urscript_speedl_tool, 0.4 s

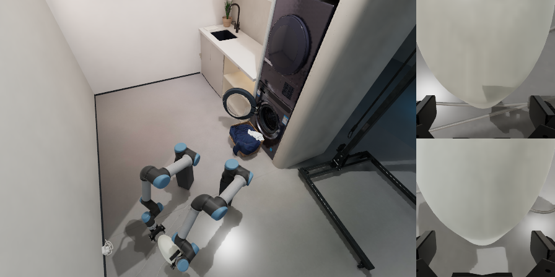R -255 1882 336, -28 91 29, 72 0 70, 85. L -430 1881 513, 28 91 -29, -72 0 -69, 85. Camera 2073, 0 74 67, 100 0 0

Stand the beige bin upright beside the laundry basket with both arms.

speedl(in_tool([0.008, 0.000, 0.020, 0.00, 0.00, -0.02]), a=5) # right
rq_move(22) # right
speedl(in_tool([0.010, 0.000, 0.019, 0.01, 0.00, -0.01]), a=5) # left
rq_move(21) # left
